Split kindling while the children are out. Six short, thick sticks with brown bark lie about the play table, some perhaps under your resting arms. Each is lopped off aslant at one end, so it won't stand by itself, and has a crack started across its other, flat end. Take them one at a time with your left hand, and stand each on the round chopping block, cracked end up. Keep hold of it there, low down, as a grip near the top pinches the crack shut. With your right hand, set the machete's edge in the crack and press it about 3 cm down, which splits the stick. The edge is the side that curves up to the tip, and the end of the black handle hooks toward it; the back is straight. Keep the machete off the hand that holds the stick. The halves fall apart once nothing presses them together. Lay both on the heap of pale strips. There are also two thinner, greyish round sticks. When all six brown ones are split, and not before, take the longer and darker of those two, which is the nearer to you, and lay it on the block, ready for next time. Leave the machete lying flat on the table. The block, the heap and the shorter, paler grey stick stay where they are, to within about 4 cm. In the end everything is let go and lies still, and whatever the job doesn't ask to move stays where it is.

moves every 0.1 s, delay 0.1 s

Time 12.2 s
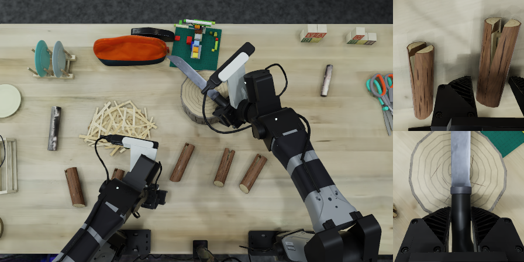C579 R517690308458580543570498572030 L460715244498600500598502479058

R500510492497500499521
R500510491496500499500
R501510492496500499500
R501510492497500499500
R502506492497500499500
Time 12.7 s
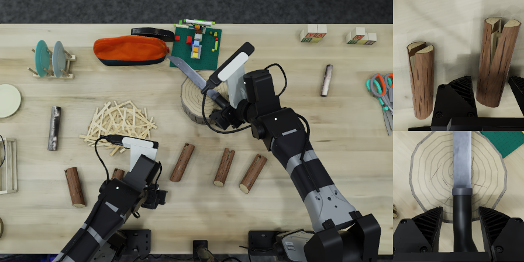C579 R517690308458580543570498572053 L460715244498600500598502479058

R503500492
R504484494
R506472495
R510462492502503503500
R513453494505507507500
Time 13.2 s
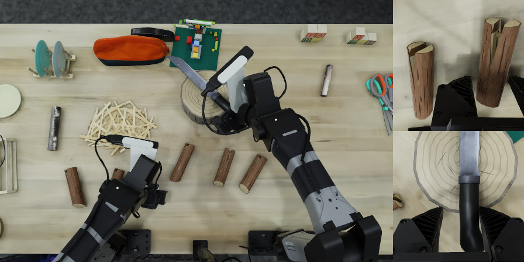C579 R518691303460584536570502572053 L460715244498600500598502479058

R515452492506514516500
R519459490504521524500
R519475485499526530500
R515487483494528535500
R511492483492527538500
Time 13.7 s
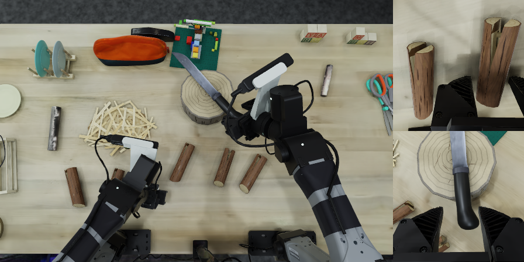C579 R526680299454572551583514555053 L460715244498600500598502479058

R509491483491526541500
R508491483490524543500
R508492483489522544500
R507496483487519545500
R506498484486516546500
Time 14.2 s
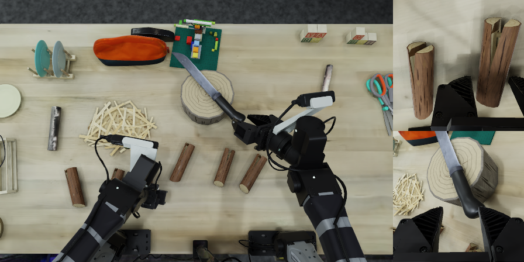C579 R532679295443549566578558524053 L460715244498600500598502479058

R505501484484513546500
R505504485483510546500
R503506486483507544500
R502512487481504541500
R501522489480501534500
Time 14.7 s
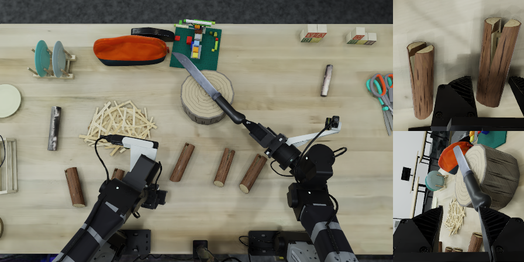C579 R536679292436521574539592508053 L460715244498600500598502479058

R501524492482500528500
R500521494486499520500
R500517495489499513500
R501509497493499507500
R503502498497500504500
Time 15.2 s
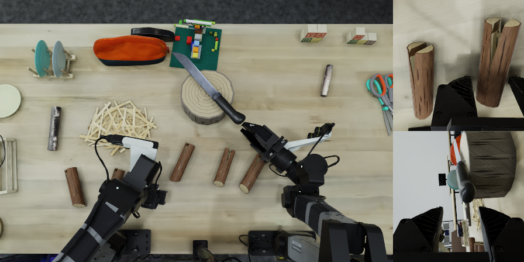C579 R535688290432513572510599491053 L460715244498600500598502479058

R503499499
R504499499
R504500499
R504500499
R502499499
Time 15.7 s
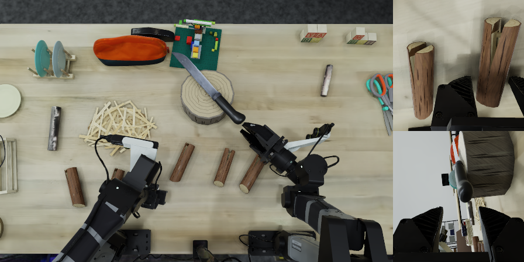C579 R536688290431513572508599489053 L460715244498600500598502479058

hold
hold
hold
hold
R498501503501501500500
R496502506502503500500
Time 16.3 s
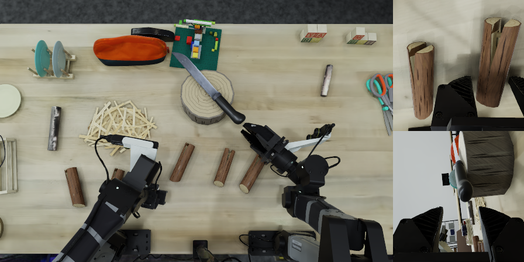C579 R536688290431512572507599490053 L460715244498600500598502479058

R491505513501506501500
R487508519499508502500
R485509525498510502500
R487506531499513502500
R490498533501512501500
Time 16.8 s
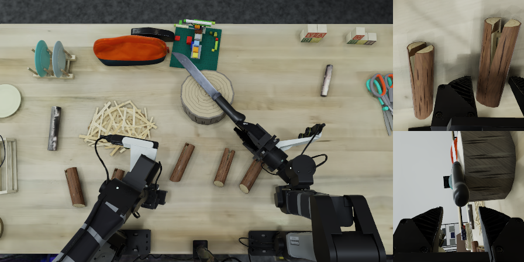C579 R530691293433511574507599491053 L460715244498600500598502479058

R494496531502511501500
R498495525502509501500
R499497518501506500500
R500495513501504500500
R499494511502503500500
